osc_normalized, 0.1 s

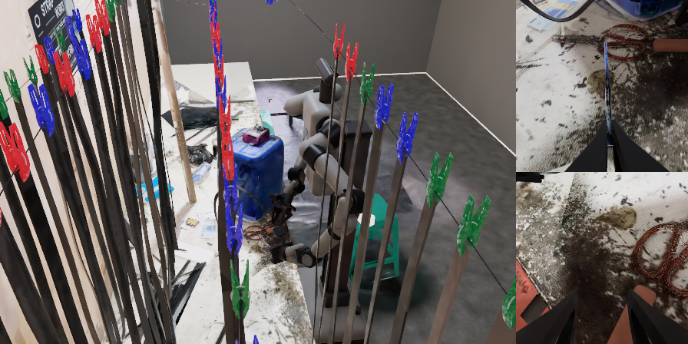R 174 49 65, 43 68 -59, 73 -64 -22, 40. L 217 232 77, 42 -76 -50, -89 -44 -9, 4. Camera 381 1594 1405, -6 -82 -56, -100 8 0

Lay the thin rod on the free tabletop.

[-0.002, -0.020, -0.011, 0.010, -0.043, -0.073, 0.08, 0.013, 0.021, -0.020, 0.021, 0.016, -0.002, 1.00]
